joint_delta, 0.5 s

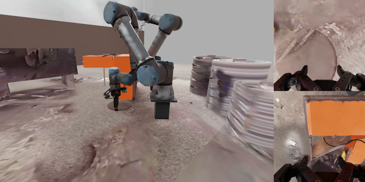R joints 44 -127 111 -94 -70 -42, 371 -384 562, 47 1 -88, 0 100 1, 88. L joints 54 -52 149 -192 -96 -43, 336 209 6, 2 -14 -99, -13 98 -14, 88. Camera 128 1172 453, 5 -95 -30, -100 -5 0

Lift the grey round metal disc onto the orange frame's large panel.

L488498497502502488500
